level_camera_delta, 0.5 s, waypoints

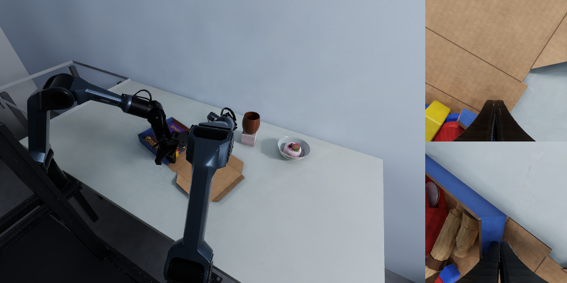R -49 622 677, -43 80 43, 82 54 -18, 0. L -158 620 576, 14 99 -2, -26 2 -96, 0. Camera 657, 0 67 74, 100 0 0

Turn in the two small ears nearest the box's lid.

R505470494501498500501 L517461475500512497500
